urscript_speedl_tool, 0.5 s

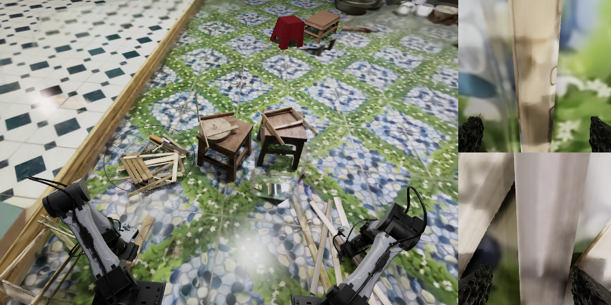R 617 1115 329, -2 100 0, 91 2 42, 59. L -423 1062 290, -1 100 0, 98 1 -20, 77. Camera 843, 3 76 65, 100 -3 0

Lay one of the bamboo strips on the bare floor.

speedl(in_tool([0.000, -0.001, -0.002, 0.00, 0.00, 0.00]), a=5) # right
rq_move(96) # right
speedl(in_tool([0.000, 0.000, 0.000, 0.00, 0.00, 0.00]), a=5) # left
rq_move(50) # left
